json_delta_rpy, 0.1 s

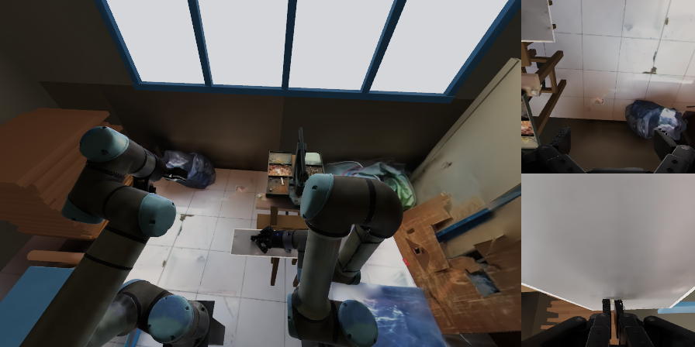R 329 47 677, 23 84 -50, -96 26 0, 6. L 380 331 1048, 47 -1 -88, 2 100 -1, 87. Camera -73 4 1574, 68 2 -74, 2 -100 0

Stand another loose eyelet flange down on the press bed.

{"right": {"position": {"x": -0.6, "y": -2.2, "z": 4.3}, "grip": 0.00}}
